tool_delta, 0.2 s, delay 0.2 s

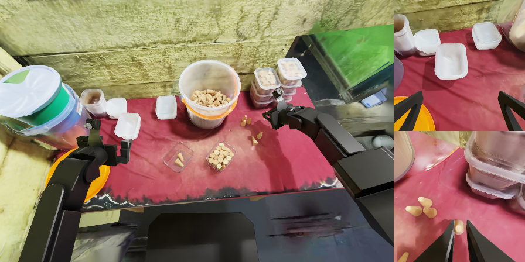R 287 597 414, -34 72 60, 87 0 50, 16. L -266 509 251, 10 61 78, 99 1 -13, 98. Base. Camera 654, 0 87 49, 100 0 0

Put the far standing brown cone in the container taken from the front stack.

R515410454494507496493 L500500500500500500502 B500500499
